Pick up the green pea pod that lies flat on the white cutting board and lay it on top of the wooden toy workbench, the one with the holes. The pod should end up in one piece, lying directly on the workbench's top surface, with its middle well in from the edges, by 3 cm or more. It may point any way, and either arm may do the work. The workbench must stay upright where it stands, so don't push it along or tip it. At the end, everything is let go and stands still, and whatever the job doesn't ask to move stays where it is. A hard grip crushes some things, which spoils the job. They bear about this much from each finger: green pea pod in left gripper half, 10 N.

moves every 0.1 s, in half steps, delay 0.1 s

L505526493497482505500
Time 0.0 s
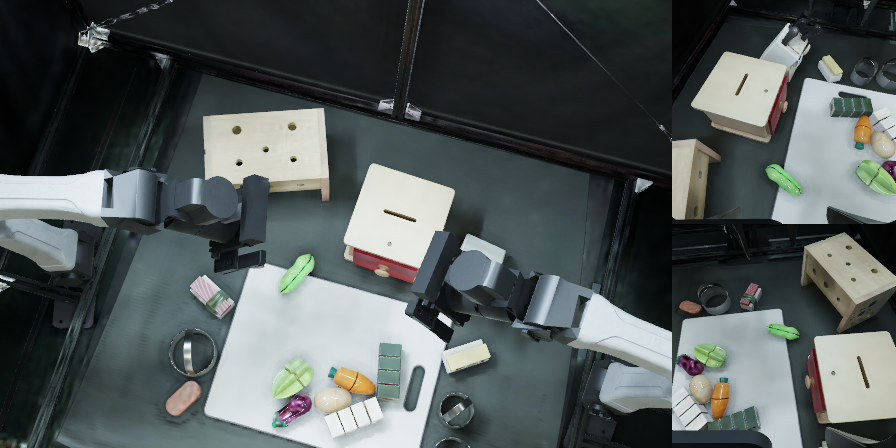C573 R534845329433568530541500591074 L473849349574567499497502400074

L509552486494464512500
L514590478488438519495
L517632476484418530495
L516662482484402536494
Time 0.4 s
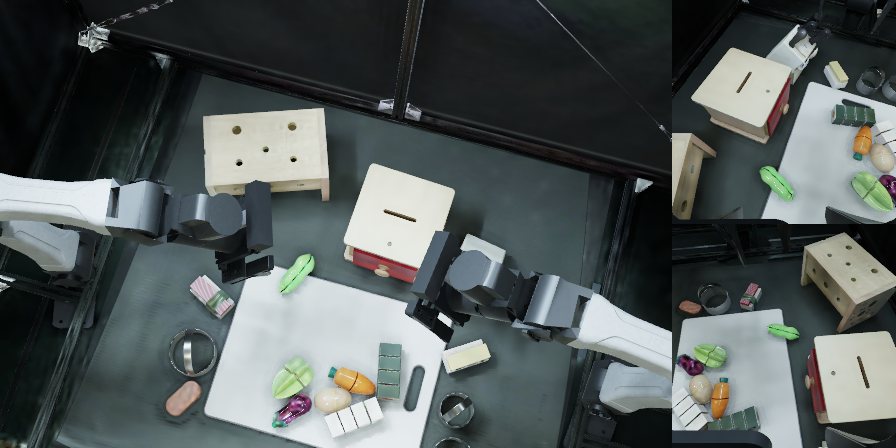C573 R534845329433568530541500591074 L476854344571570509515497401067

L512670489484392538500
L506654501487394534495
L502634508490400529500
L501588514494420520500
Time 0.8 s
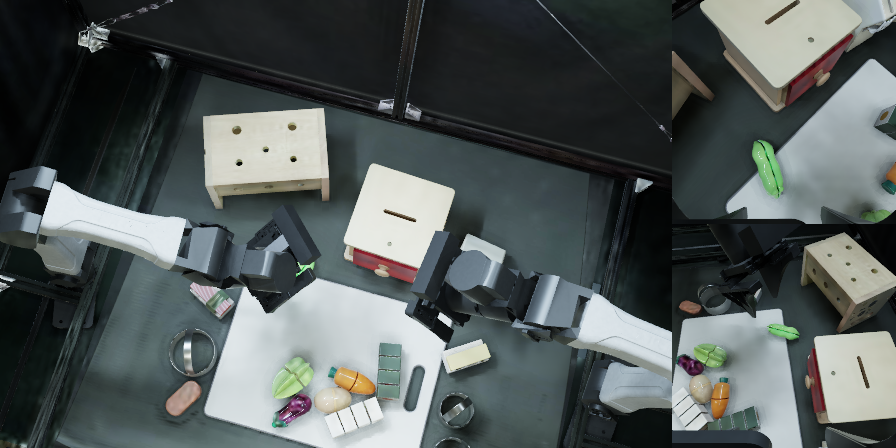C573 R534845329433568530541500591074 L479879341546583531559497419064

L499556515497440513500
L490532512500462508500
L484522512502478508500
L480522511505486511500
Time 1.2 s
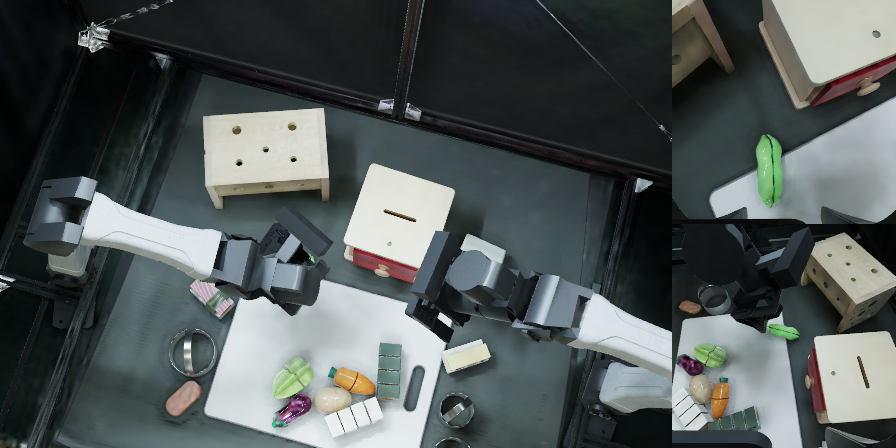C573 R534845329433568530541500591074 L482883341538585537575495434064

L480522511505490511500
L480522511505492513500
L482522510505494513500
L483520508505496511500
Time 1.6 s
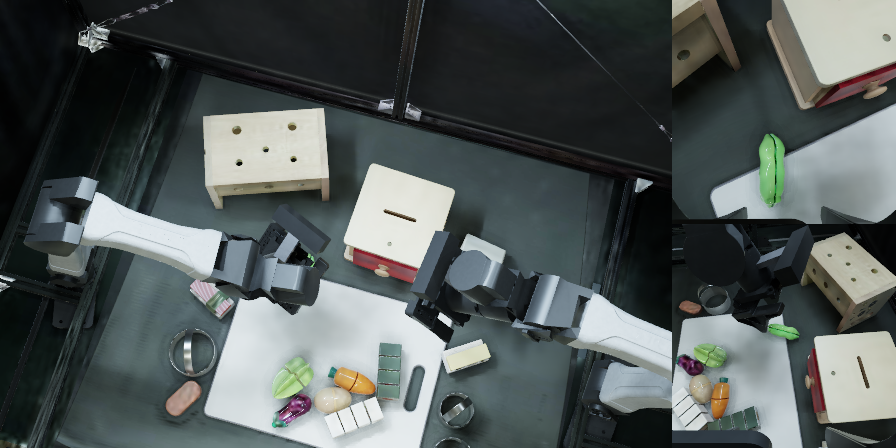C573 R534845329433568530541500591074 L481884342535585538577497436064

L489514507504498507500
L495506503
L498502502
hold
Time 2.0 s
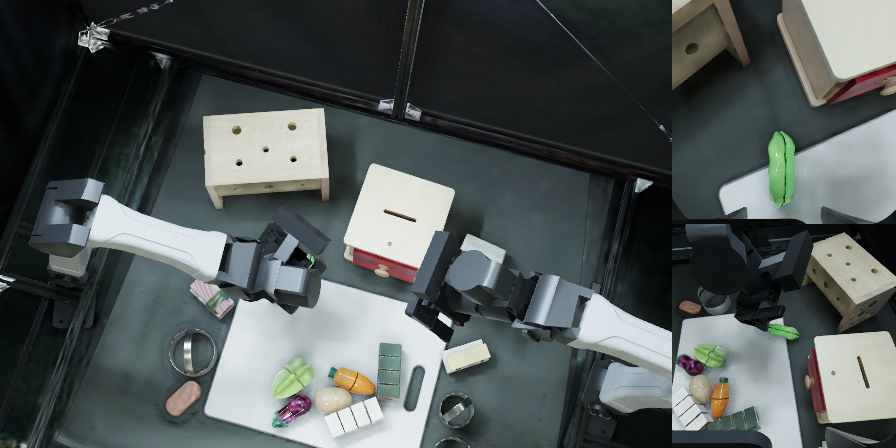C573 R534845329433568530541500591074 L479885343532586540578500437064

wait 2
L511526512500500500495
L520552526500498500495
L522554526500498500495
L523558528500500498495
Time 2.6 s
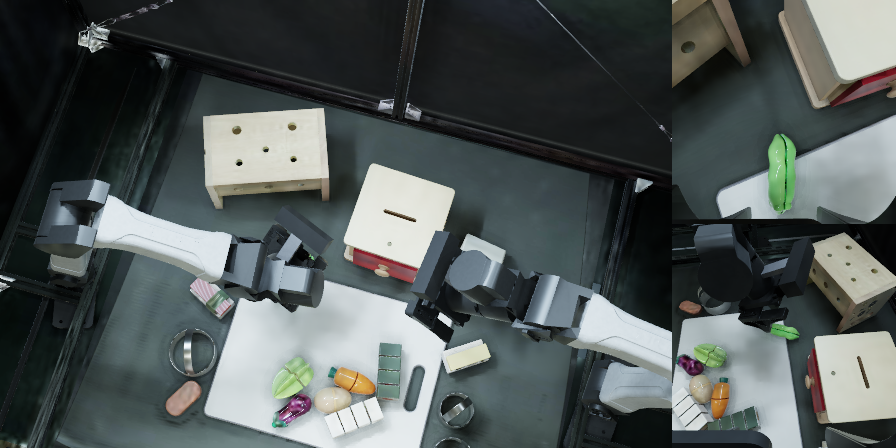C573 R534845329433568530541500591074 L481890345530586541580502439057

L524554523499504496495
L525548519499506496495
L522544517497506497495
L517532511497506497495
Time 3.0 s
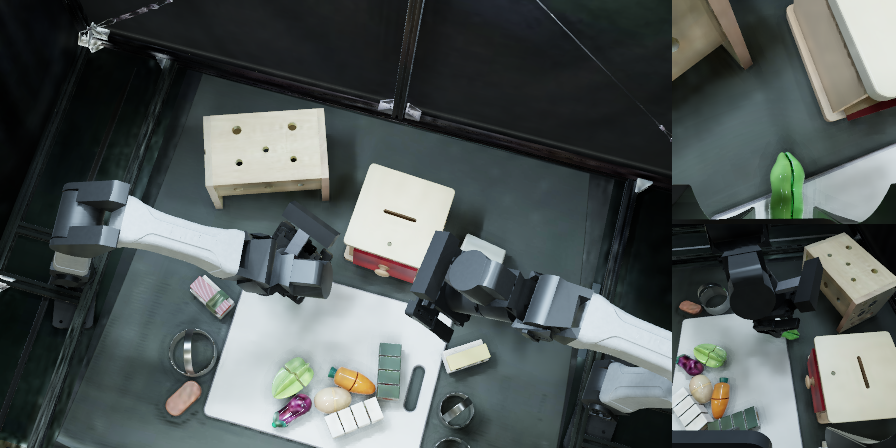C573 R534845329433568530541500591074 L483897349529586542580502440042

L511522504497506497496
L506514499497506497495
L503512497496506499495
L500514498496506501495
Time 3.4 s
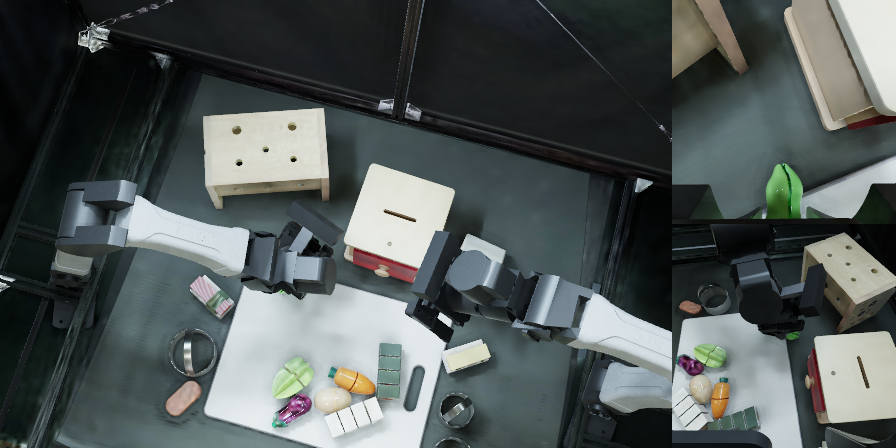C573 R534845329433568530541500591074 L485898350531585542580501440038

L500512498496506501495
L497512497496506501495
L499508496496504501495
L501504496498502500495
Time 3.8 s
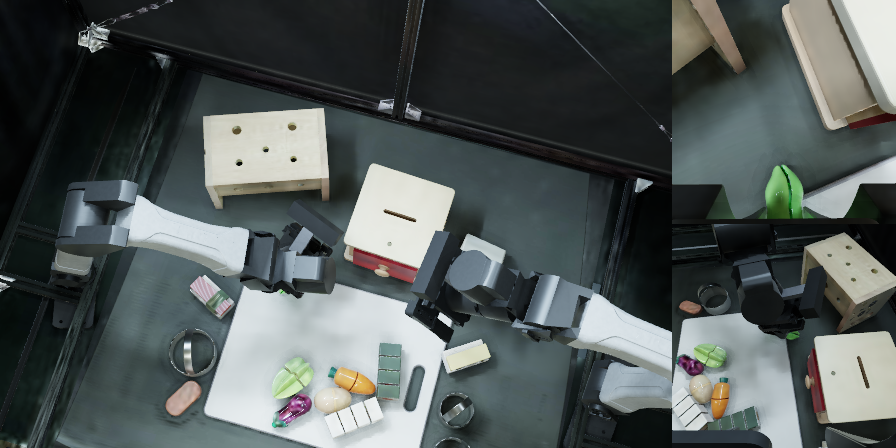C573 R534845329433568530541500591074 L485899350531585542579501439030

L499504496498500500495
L500504498498500500495
L498472500498500498509
L498440502
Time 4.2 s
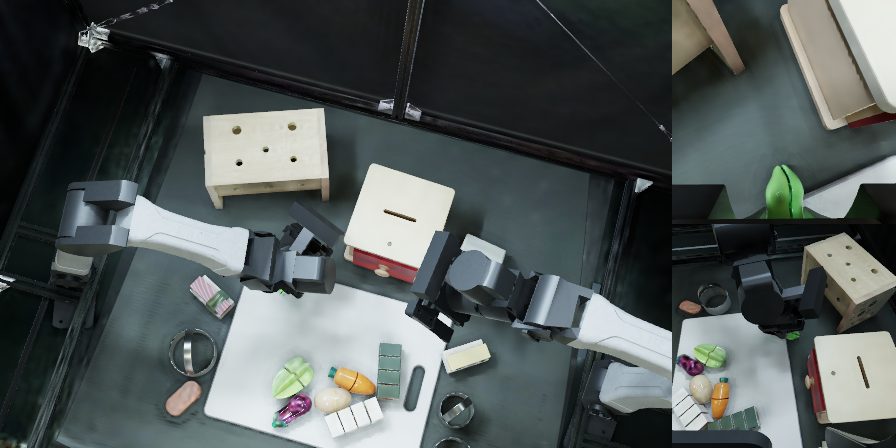C573 R534845329433568530541500591074 L485899350531585541579501438030

L494404510
L492366518
L496376517
L494402512
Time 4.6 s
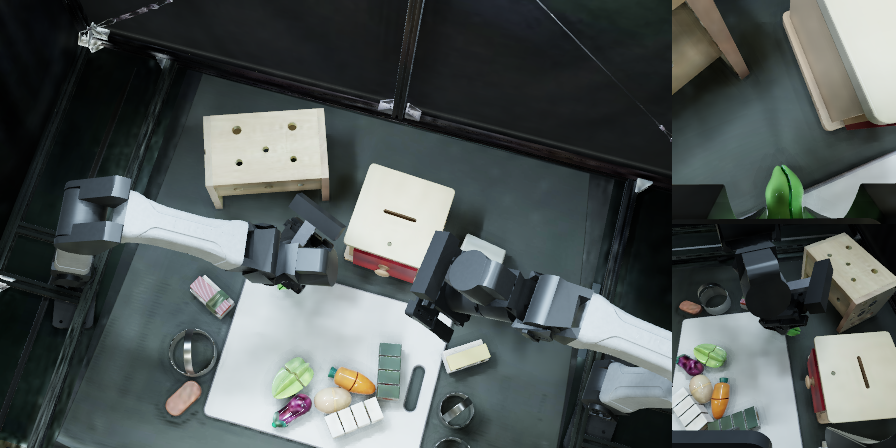C573 R534845329433568530541500591074 L485890351531587539579500439030

L485440505
L482464502
L486464501
L492464502
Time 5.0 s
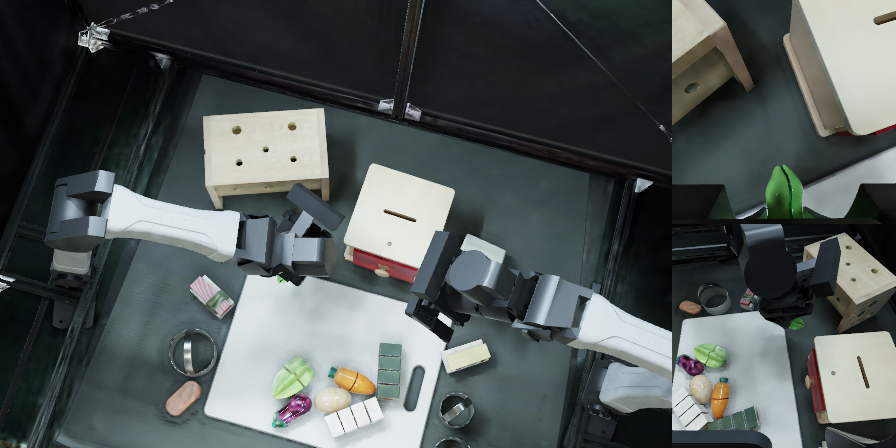C573 R534845329433568530541500591074 L484887352530587539579501438030

L496464501
L502466502
L502476502
L502490502
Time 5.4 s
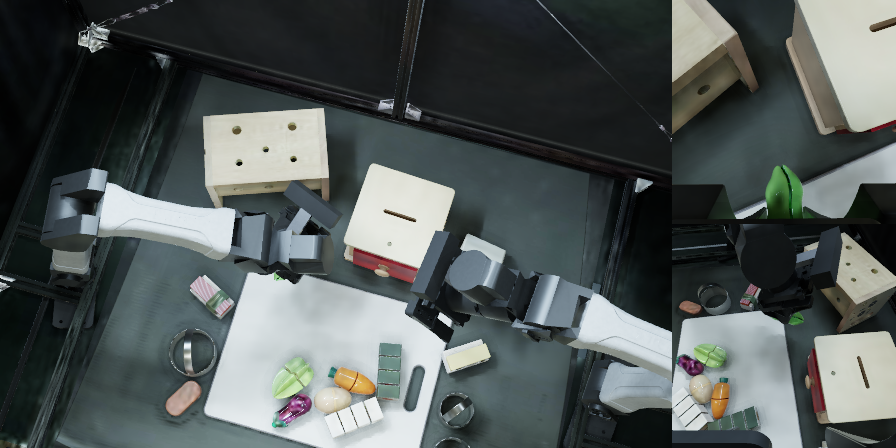C573 R534845329433568530541500591074 L484882352532586539579499438030

hold
L498506502
L500504502
L500504502
L500504502
L501504504
L501504504
L500504502
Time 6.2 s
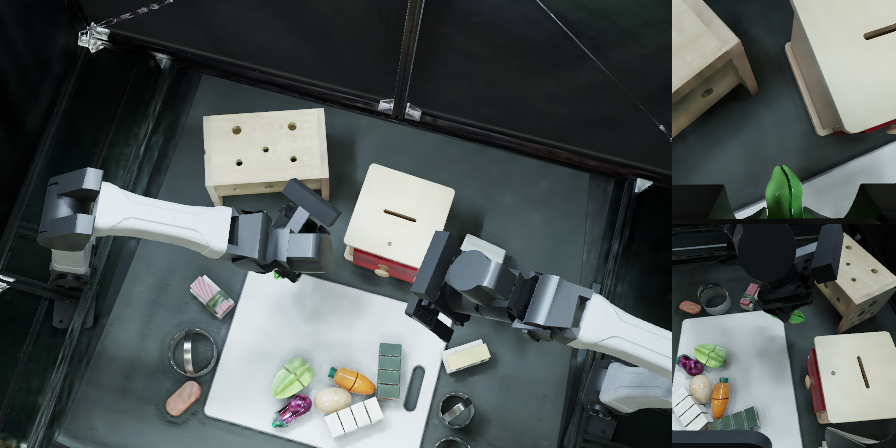C573 R534845329433568530541500591074 L484882352532586540579499438030

L500504500
L500504500
L500504500
L500504500
L494464520
L487424542
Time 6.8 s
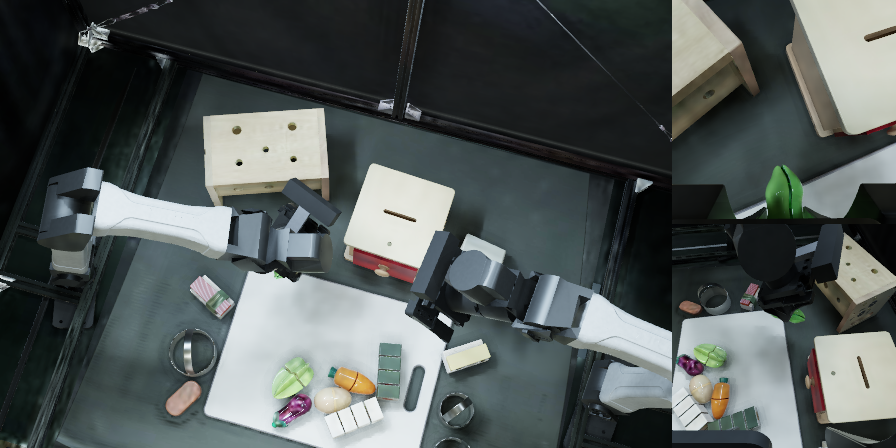C573 R534845329433568530541500591074 L483881352532586540579500438030

L481396570
L471386591
L459408589
L456434578497508505500
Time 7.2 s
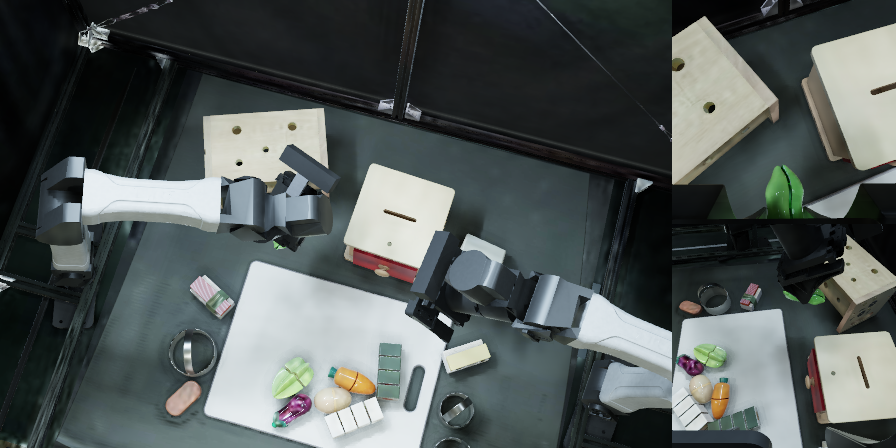C573 R534845329433568530541500591074 L483866367532584544581500442030

L457454565495510505500
L471474535493512506500
L476478538492510502500
L478478548493510497500
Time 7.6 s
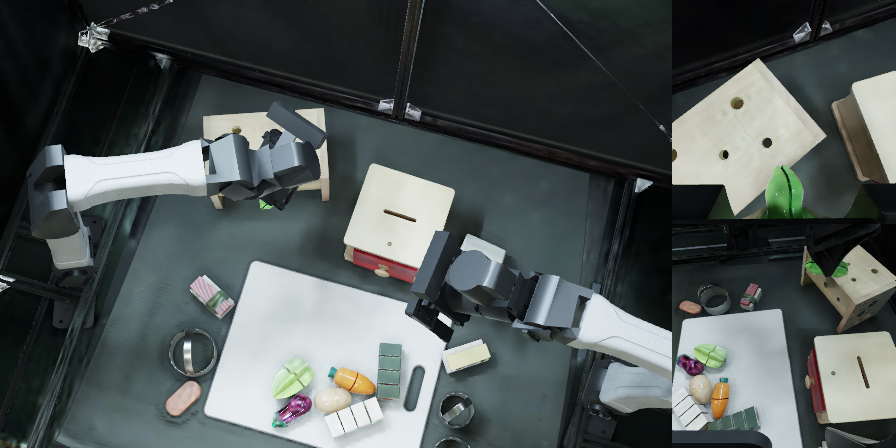C573 R534845329433568530541500591074 L477863378528585544581504441030

L476476565493508495500
L482476549494508493500
L490488545496510491500
L496498548495512489500
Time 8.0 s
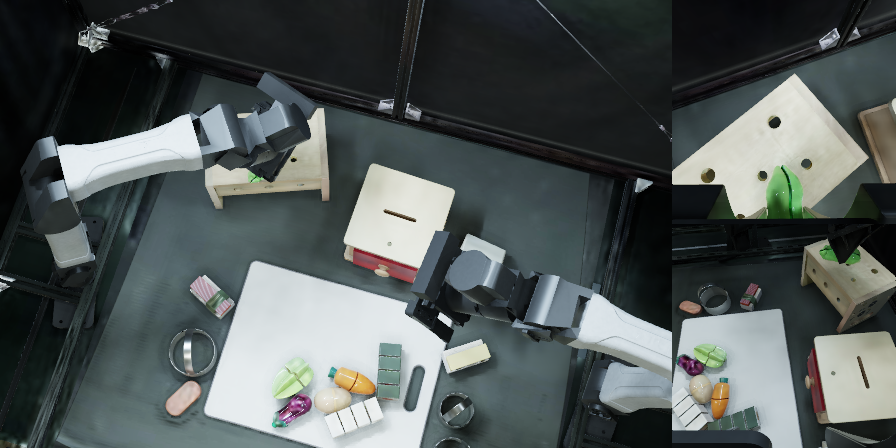C573 R534845329433568530541500591074 L472863390524587544582506443030

L496508554495510489500
L495522550498508490500
L499532533498508490500
L510530508498510490500
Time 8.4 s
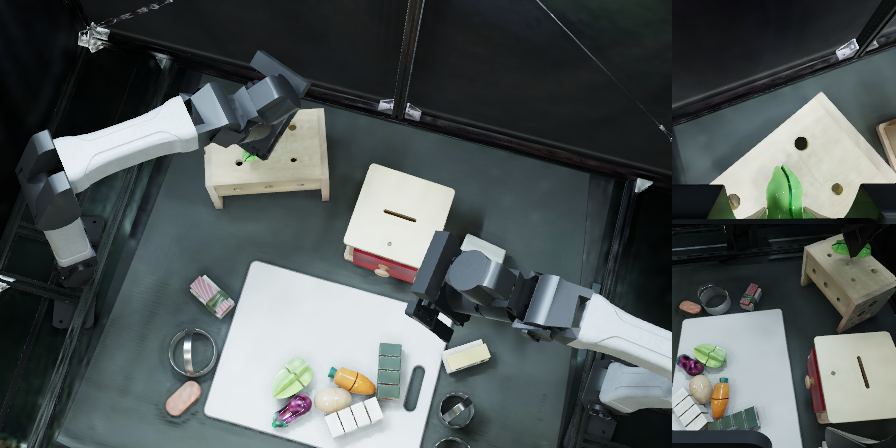C573 R534845329433568530541500591074 L469866399524587544581506442030

L516518498497510488500
L518506496497508486500
L516500496497506486500
L511498495497506488516
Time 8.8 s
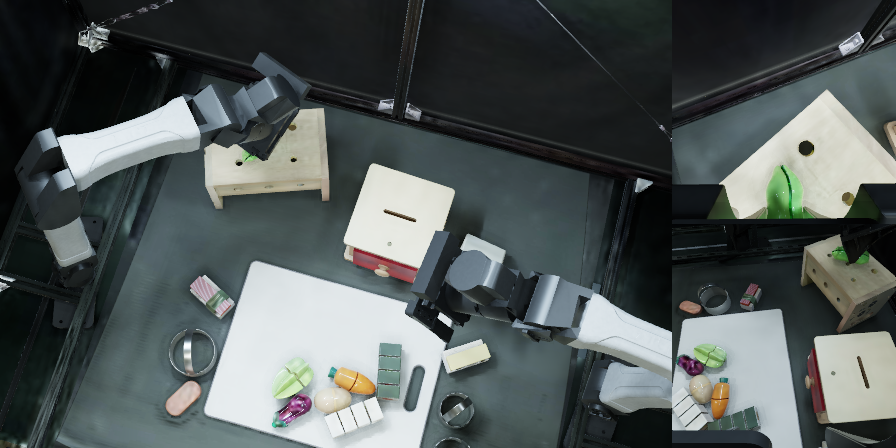C573 R534845329433568530541500591074 L470869399526587543580505440030

L509498494496504491516
L507498494496504491509
L506498492496504491500
L505498495496504493500
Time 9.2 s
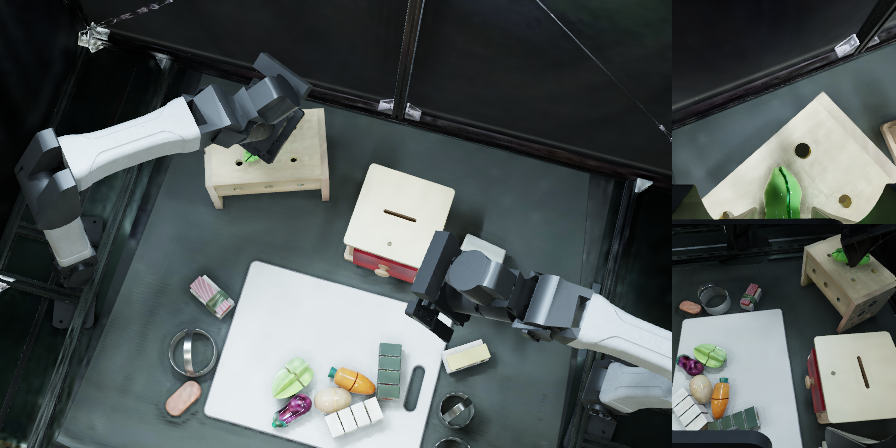C573 R534845329433568530541500591074 L471869399528586542579503439047

L503496497499502494500
L504496499
L493478489500500498513
L483458479500500500513
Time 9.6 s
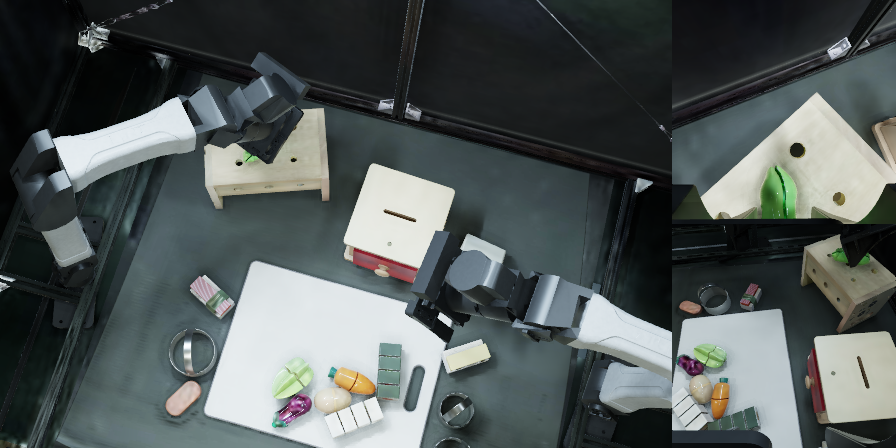C573 R534845329433568530541500591074 L471868399532586541579500438053

L469428464500500502521
L458402450499500504512
L466418460499498504507
L475450469
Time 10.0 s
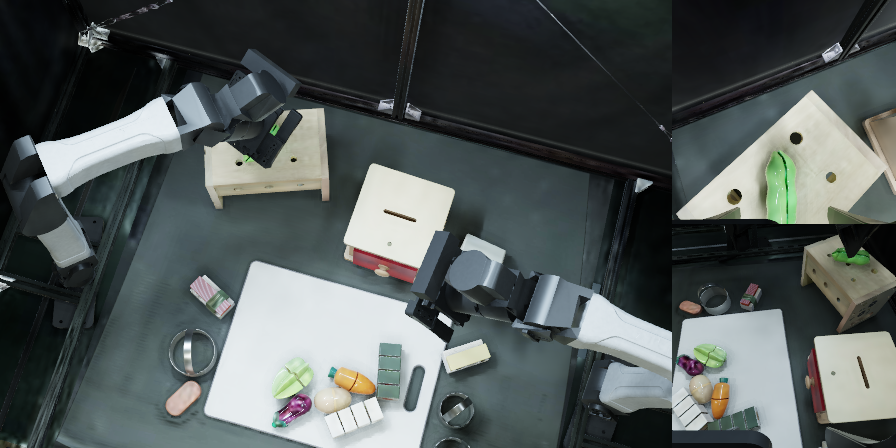C573 R534845329433568530541500591074 L469856395535584542578499437075

L477490479496496509500
L482510486494496512500
L489508488496496509500
L492506490496496509500
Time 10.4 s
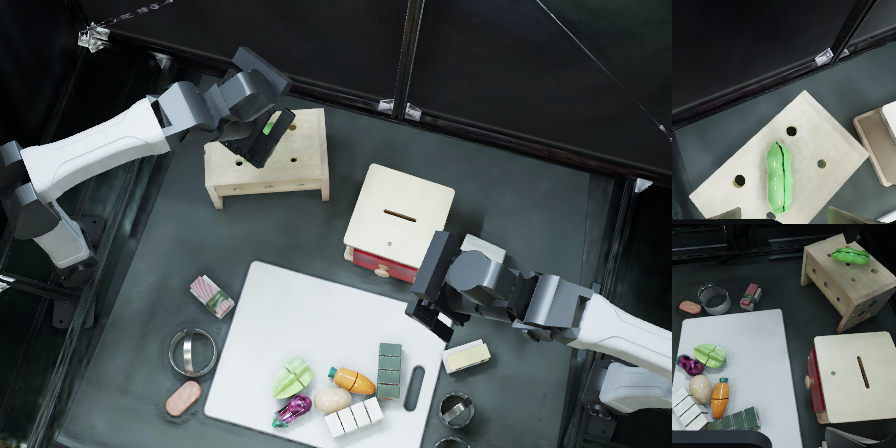C573 R534845329433568530541500591074 L467854394535584541578499437074

L494506491497496507500
L497502497499496504500
hold
L501502506
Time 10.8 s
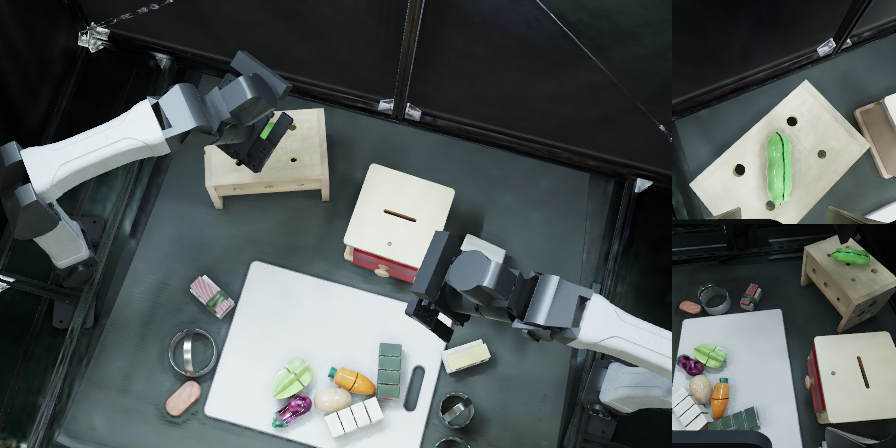C573 R534845329433568530541500591074 L466854392532586539578499438074

L503502505
L501504506
L503502503
hold
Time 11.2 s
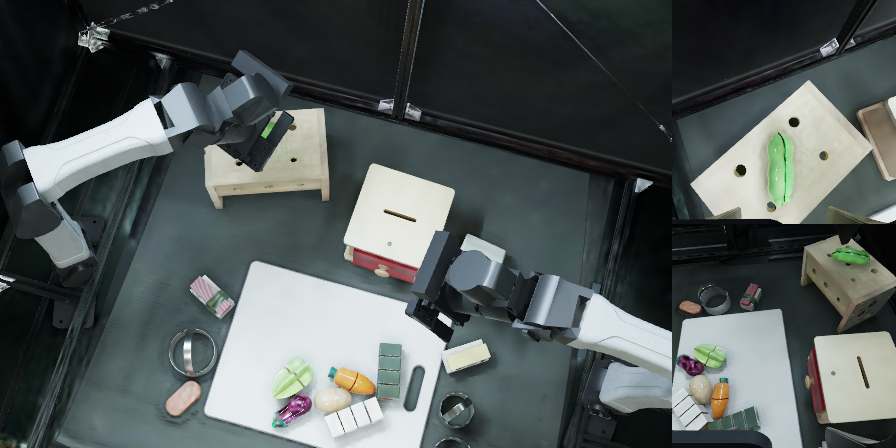C573 R534845329433568530541500591074 L466855392531586540579500439074

hold
hold
hold
hold
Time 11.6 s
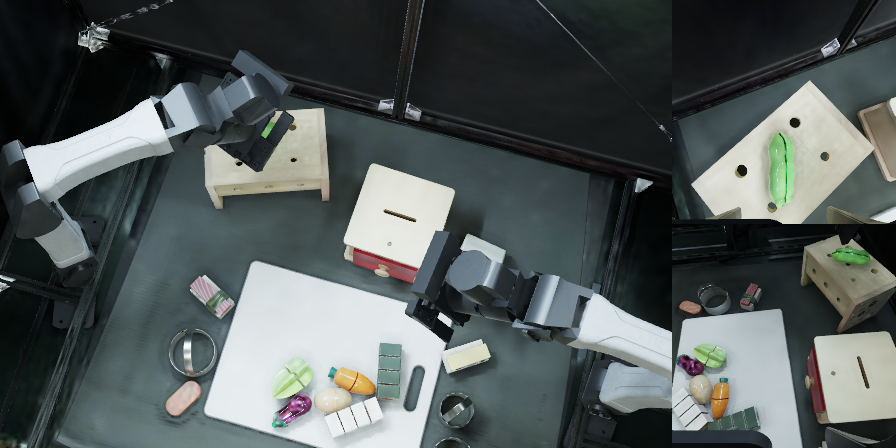C573 R534845329433568530541500591074 L466855392531586541579500439074

hold
hold
hold
hold
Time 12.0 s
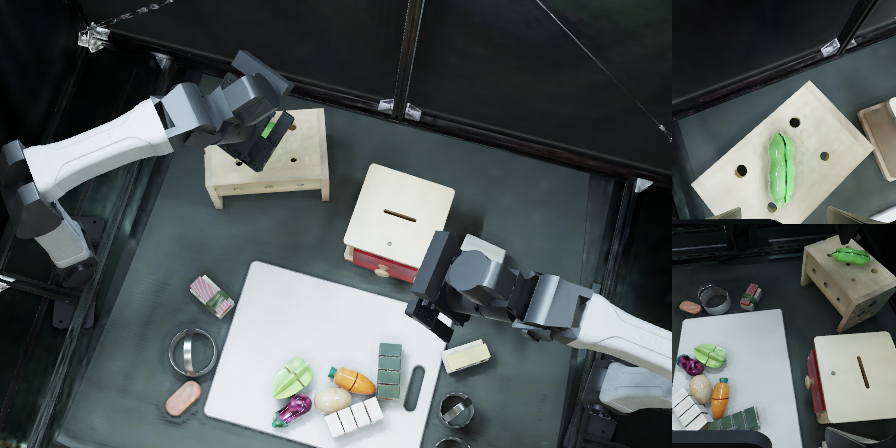C573 R534845329433568530541500591074 L466855392531586540579500439074

hold
hold
hold
hold
